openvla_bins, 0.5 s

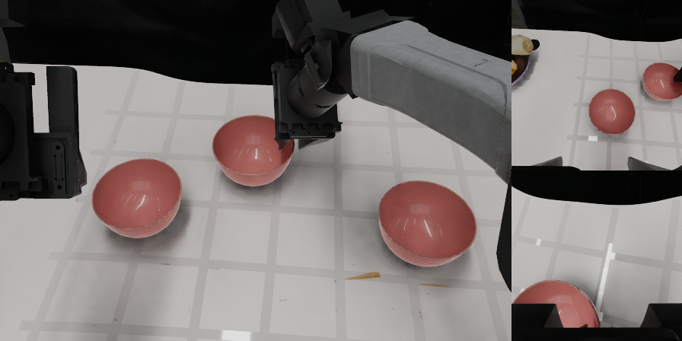R 51 -38 677, -19 13 97, 98 -2 20, 27. L -198 8 433, 3 -10 99, 100 0 -3, 73. Camera 544, -3 -64 -76

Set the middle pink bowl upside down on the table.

127 129 129 128 128 129 17 135 125 127 129 139 114 253
